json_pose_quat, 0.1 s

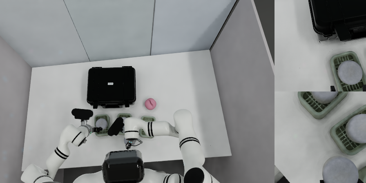R 218 -24 79, -1 1 -100, 75 -66 -1, 61. L 307 180 110, 27 -5 -96, -22 -98 -1, 61. Camera 40 -47 1322, 35 -2 -94, -9 -100 -1
{"right": {"position": [0.218, -0.024, 0.079], "rotation": [0.005, -0.912, -0.410, 0.002], "gripper": 0.061}, "left": {"position": [0.307, 0.180, 0.110], "rotation": [0.012, 0.984, -0.109, 0.140], "gripper": 0.061}}

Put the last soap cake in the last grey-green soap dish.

{"right": {"position": [0.261, -0.086, 0.095], "rotation": [0.000, -0.912, -0.409, 0.002], "gripper": 0.054}, "left": {"position": [0.307, 0.179, 0.110], "rotation": [0.013, 0.984, -0.108, 0.140], "gripper": 0.062}}
